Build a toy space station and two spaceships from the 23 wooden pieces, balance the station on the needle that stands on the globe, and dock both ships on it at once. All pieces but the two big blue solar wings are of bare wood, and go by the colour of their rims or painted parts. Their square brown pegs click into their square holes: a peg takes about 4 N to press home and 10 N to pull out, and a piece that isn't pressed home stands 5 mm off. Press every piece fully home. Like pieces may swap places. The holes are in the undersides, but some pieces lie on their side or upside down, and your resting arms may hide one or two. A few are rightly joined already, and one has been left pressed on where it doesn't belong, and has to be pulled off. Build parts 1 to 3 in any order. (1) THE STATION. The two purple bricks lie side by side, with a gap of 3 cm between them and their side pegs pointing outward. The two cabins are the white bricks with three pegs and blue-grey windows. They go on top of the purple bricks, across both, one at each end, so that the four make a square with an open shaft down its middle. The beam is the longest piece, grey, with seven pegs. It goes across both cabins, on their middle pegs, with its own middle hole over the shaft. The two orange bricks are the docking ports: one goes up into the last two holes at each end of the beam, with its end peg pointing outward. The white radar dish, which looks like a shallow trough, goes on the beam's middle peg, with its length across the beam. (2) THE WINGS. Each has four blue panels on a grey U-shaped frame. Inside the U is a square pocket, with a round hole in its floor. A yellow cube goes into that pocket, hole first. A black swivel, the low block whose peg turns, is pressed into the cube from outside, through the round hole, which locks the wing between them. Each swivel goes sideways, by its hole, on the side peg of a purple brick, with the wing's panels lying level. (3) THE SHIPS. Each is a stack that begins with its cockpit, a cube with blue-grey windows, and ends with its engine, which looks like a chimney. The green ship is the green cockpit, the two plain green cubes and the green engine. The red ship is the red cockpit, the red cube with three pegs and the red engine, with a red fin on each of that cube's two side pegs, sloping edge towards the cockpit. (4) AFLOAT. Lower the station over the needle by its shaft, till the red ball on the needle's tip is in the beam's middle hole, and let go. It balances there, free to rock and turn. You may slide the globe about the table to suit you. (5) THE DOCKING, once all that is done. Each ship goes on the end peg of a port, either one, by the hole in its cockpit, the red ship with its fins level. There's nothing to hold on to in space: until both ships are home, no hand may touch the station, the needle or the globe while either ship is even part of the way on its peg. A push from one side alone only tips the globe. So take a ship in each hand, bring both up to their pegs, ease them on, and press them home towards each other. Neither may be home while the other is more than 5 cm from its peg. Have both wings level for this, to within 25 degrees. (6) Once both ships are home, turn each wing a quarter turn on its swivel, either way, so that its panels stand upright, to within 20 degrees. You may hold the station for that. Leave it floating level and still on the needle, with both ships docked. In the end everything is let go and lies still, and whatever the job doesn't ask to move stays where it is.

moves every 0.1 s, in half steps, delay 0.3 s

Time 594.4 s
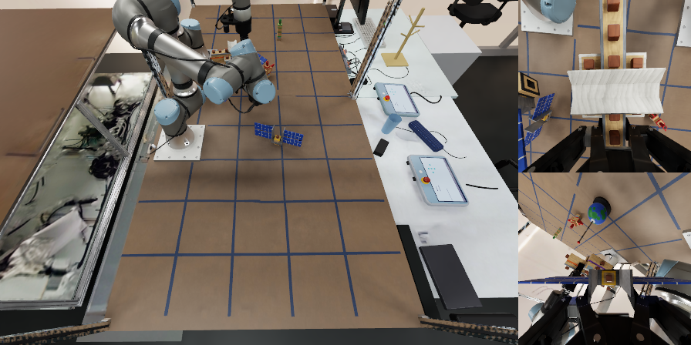C560 R476660470469542586422540452063 L482670519500600500489500599033

R481542533506542546490
R488528523504526530490
R492516514504516517490
R495508507501508507490
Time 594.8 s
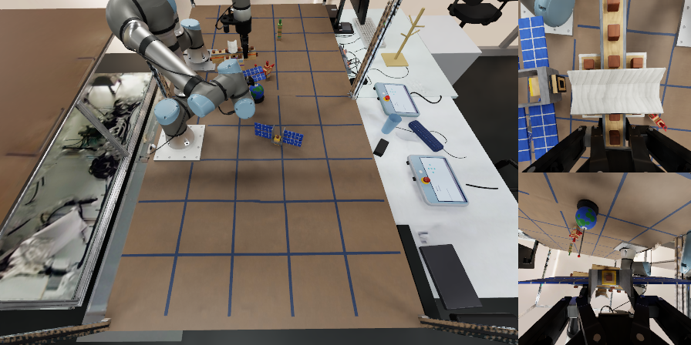C560 R472669476485531594403512480063 L482670519500600500489500599033

R498504504
hold
hold
hold
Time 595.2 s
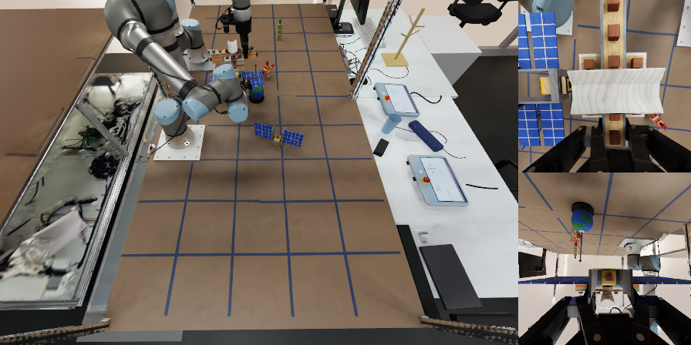C560 R471671478490528595401502489063 L482670519500600500489500599033

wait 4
R499500502
R498500504
R499502506
R499502508
R499502508
R499502508
R499502508
